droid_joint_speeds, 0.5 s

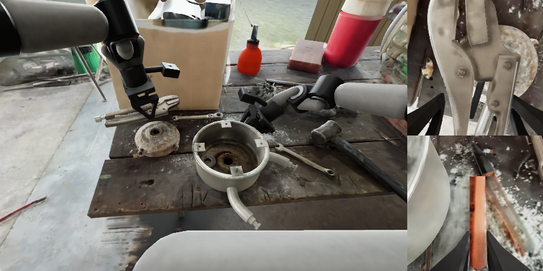R joints -57 45 -67 -88 35 7 -55, 504 -53 17, -7 72 -69, 100 3 -6, 17. L joints -80 51 -73 -96 27 56 -58, 509 217 101, 4 -9 -100, -90 -43 0, 64. Torso joints 704. Base. Camera 63 61 452, 70 0 -72, 0 -100 0

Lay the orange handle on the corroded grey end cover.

[-0.08, -0.03, 0.06, 0.06, 0.01, 0.07, -0.17, 1.00, -0.03, 0.17, 0.04, -0.44, 0.45, 0.37, 0.42, 0.75, 0.000, 0.000, 0.000, 0.000]
